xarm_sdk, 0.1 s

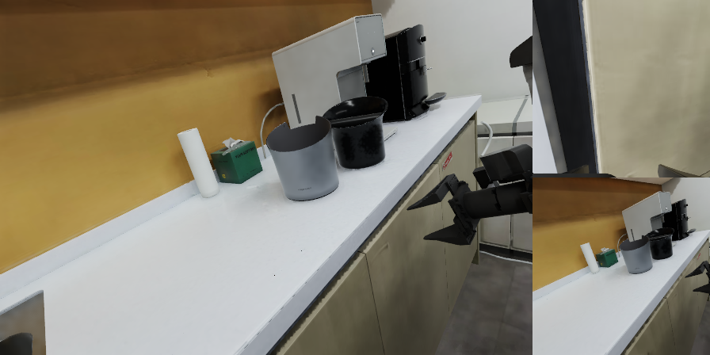R 417 -97 -103, 92 1 -38, -38 1 -92, 74. Camera 204 451 279, 76 -57 -32, -65 -71 -28
arm.set_servo_cartesian([417.3, -97.0, -102.6, -112.4, 0.7, -89.9])
arm.set_gripper_position(850)

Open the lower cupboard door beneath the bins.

arm.set_servo_cartesian([416.5, -96.2, -107.1, -113.0, 0.3, -89.7])
